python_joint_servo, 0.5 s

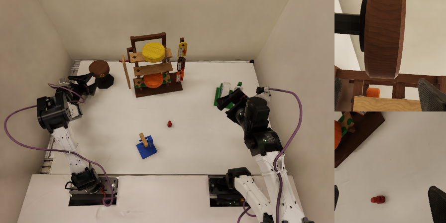R joints 8 42 51 -33 4 43, 266 -256 279, 90 6 -43, -23 -77 -59, 82. L joints 23 131 61 68 38 -91, 530 382 116, 96 -27 -4, 5 3 100, 72. Camera -166 -8 964, 50 -1 -86, 0 -100 1
right.servo_j([0.141, 0.735, 0.882, -0.584, 0.072, 0.749])
right.gripper.move(0.082)
left.servo_j([0.395, 2.292, 1.059, 1.179, 0.666, -1.585])
left.gripper.move(0.072)

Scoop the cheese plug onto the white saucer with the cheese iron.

left.servo_j([0.382, 1.990, 0.825, 0.901, 0.690, -1.390])
left.gripper.move(0.040)
